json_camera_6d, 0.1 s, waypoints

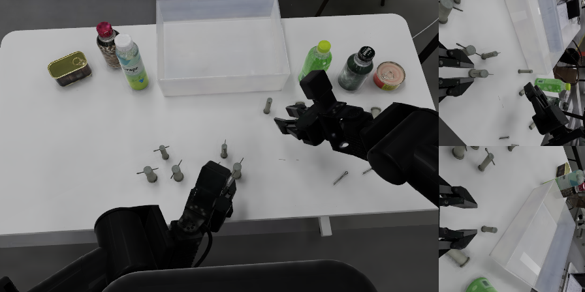R 158 -68 841, -52 -20 83, 71 -65 28, 36. L 12 82 770, 37 -40 84, 88 44 -18, 16. Camera 846, 0 -38 -93
{"right": {"position": [0.158, -0.068, 0.841], "rotation": [-0.480, -0.734, -0.481, 0.707, -0.648, 0.282], "gripper": 0.036}, "left": {"position": [0.012, 0.082, 0.770], "rotation": [0.299, -0.806, -0.510, 0.881, 0.439, -0.177], "gripper": 0.016}}

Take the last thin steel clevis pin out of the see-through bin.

{"right": {"position": [0.164, -0.089, 0.844], "rotation": [-0.454, -0.769, -0.450, 0.766, -0.595, 0.244], "gripper": 0.036}, "left": {"position": [0.011, 0.082, 0.764], "rotation": [0.309, -0.808, -0.502, 0.877, 0.446, -0.177], "gripper": 0.017}}
